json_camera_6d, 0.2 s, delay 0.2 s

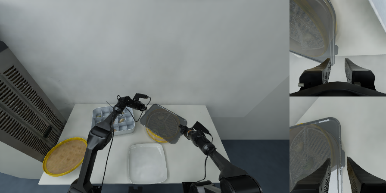R 270 234 849, 2 14 99, 74 66 -11, 27. L -10 90 978, 53 28 80, -80 -16 58, 28. Camera 897, 3 -68 -73
{"right": {"position": [0.270, 0.234, 0.849], "rotation": [0.668, -0.739, 0.088, 0.744, 0.659, -0.109], "gripper": 0.027}, "left": {"position": [-0.010, 0.090, 0.978], "rotation": [-0.295, 0.946, -0.136, -0.797, -0.165, 0.581], "gripper": 0.028}}

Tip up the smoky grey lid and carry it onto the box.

{"right": {"position": [0.270, 0.235, 0.853], "rotation": [0.663, -0.743, 0.095, 0.748, 0.652, -0.122], "gripper": 0.027}, "left": {"position": [-0.001, 0.092, 0.978], "rotation": [-0.300, 0.945, -0.130, -0.784, -0.166, 0.598], "gripper": 0.028}}
